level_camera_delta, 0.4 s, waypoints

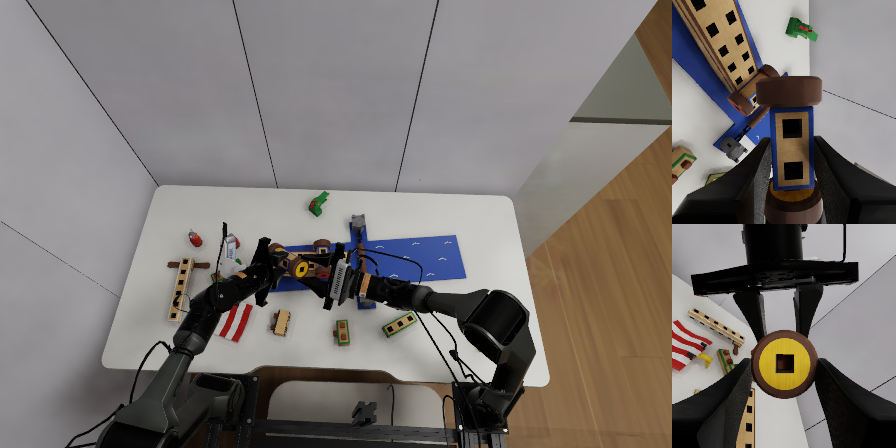R -76 843 346, -96 2 29, 19 -70 69, 51. L -132 849 367, 47 61 63, 12 -76 64, 32. Camera 1089, 0 88 48, 100 0 0

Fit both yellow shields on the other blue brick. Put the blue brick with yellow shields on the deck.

R497517509496503497487 L511498491498505498485
